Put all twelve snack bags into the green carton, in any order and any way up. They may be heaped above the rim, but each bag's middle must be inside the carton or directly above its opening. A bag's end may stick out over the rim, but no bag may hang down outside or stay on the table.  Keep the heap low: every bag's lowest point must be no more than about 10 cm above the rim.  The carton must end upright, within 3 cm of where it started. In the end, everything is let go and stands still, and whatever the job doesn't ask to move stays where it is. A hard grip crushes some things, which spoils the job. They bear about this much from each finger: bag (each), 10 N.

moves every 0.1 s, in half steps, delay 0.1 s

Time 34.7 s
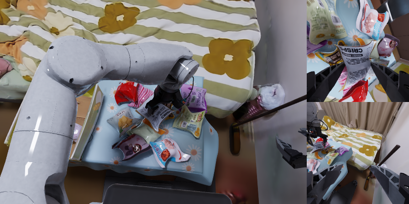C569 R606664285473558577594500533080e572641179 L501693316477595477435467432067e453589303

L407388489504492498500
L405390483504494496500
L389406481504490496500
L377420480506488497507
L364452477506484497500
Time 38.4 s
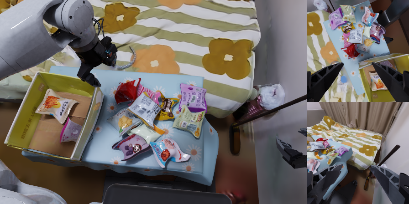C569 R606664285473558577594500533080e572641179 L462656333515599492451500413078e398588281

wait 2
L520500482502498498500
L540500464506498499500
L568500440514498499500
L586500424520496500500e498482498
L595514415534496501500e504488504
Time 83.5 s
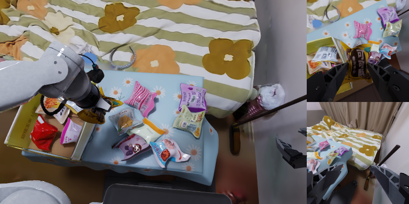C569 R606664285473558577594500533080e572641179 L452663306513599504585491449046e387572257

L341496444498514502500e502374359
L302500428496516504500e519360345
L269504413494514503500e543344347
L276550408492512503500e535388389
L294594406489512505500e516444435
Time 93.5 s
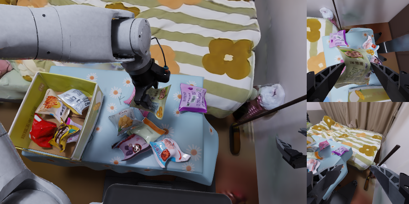C569 R606664285473558577594500533080e572641179 L493658317522596483474489404068e425554289

L354488516507496511500
L354494516507496511500
L354498518507496513500
L354498518509494513500
L354504518509494511500
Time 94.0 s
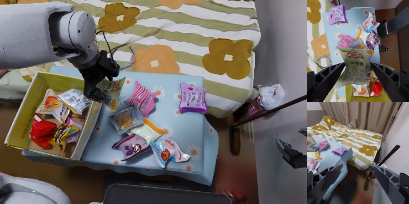C569 R606664285473558577594500533080e572641179 L452657322510599492478495403068e406551274

L356510516507496509500
L358528516505496509500
L360544517505494509500
L366562515505494507500e463544484
L372572516505496507500e469550493
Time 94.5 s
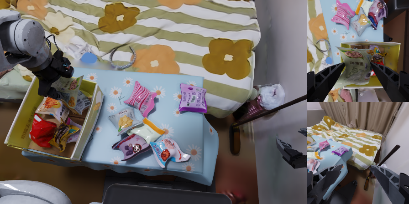C569 R606664285473558577594500533080e572641179 L419666327503600498480499402068e397556267

L382582511501496506500
L389584509501496506500
L431578503
L472570495
L496538498
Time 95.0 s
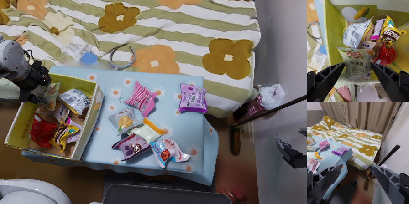C569 R606664285473558577594500533080e572641179 L399686329500600500482500402068e394566269

L498512498
hold
hold
hold
hold
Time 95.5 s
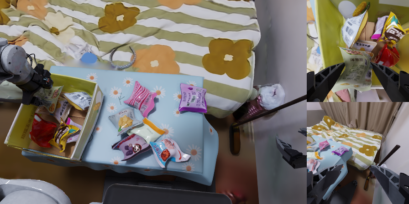C569 R606664285473558577594500533080e572641179 L398687329500600500482500402068e394568270

hold
L500502500
L500506500
L500508500
L500508500
L500500500
L500500500
hold
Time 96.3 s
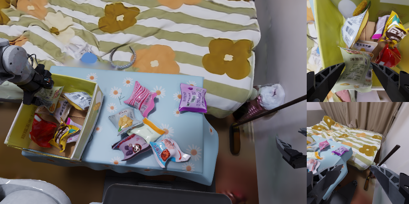C569 R606664285473558577594500533080e572641179 L399688329500600500482500402068e394568271

hold
hold
L500500500500500500514
L500500500500500500511
L500500500500500500507
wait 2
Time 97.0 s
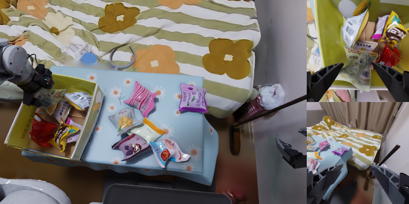C569 R606664285473558577594500533080e572641179 L399688329500600500482500402078e394568270

hold
L502470498
L506440497
L558442482498494498500
L606460462494488495500
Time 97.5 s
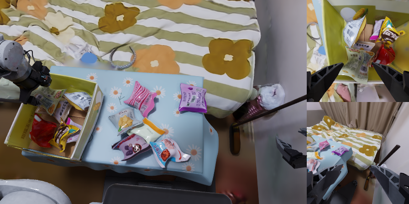C569 R606664285473558577594500533080e572641179 L406679326500600498486498401078e394564269

L636476447488486495500
L640480449488484495500
L642488447486482495500
L642494445484480494500
L642498445482478494500
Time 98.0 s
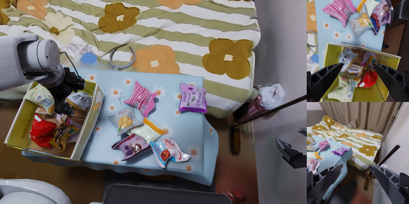C569 R606664285473558577594500533080e572641179 L441675313507599487506486401078e399562274

L640500445480476494500
L640500443478476496500
L640500443478476498500
L640508445480478498500
L638516445482480498500e578522568
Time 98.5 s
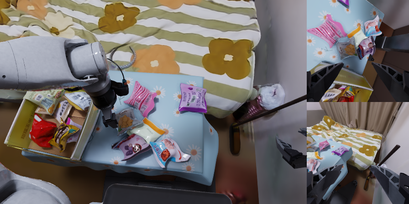C569 R606664285473558577594500533080e572641179 L477676299515595471530468410078e413568288

L634532447484482498500e600518568
L627546452486486501500
L621554452486488503500
L617558453488488501500e616538543
L575558469494494499500e588532527
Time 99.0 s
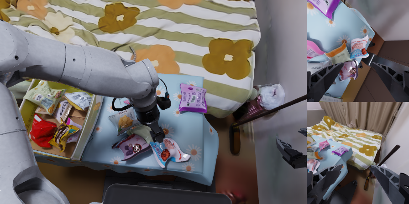C569 R606664285473558577594500533080e572641179 L508687287520590462541457419078e432575300

L527560487
L504536496
L500512498
hold
hold
